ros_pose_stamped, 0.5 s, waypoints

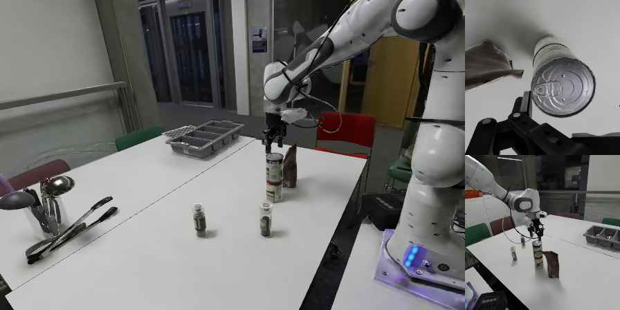R 518 -109 243, -1 2 -100, 9 100 2, 87. Camera 82 752 654, 55 -73 -40, -81 -59 -5
pose: {position: {x: 0.5176, y: -0.1091, z: 0.2432}, orientation: {x: -0.044, y: -0.999, z: -0.010, w: 0.004}}
gripper: {position: 0.0875}

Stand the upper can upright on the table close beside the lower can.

pose: {position: {x: 0.5193, y: -0.1170, z: 0.2164}, orientation: {x: 0.197, y: -0.980, z: -0.001, w: 0.001}}
